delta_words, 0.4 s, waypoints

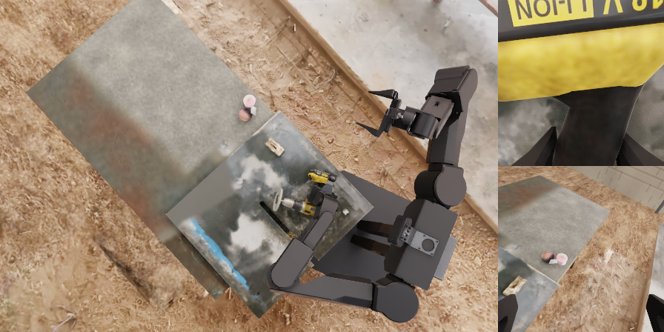R 360 1050 301, -85 34 40, 32 -26 91, 99. L 278 1435 49, -2 96 27, 92 12 -37, 43. Camera 1492, -1 99 11, 100 1 0

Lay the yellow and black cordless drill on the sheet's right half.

L left 1 away 3 tipaway 0 open 37
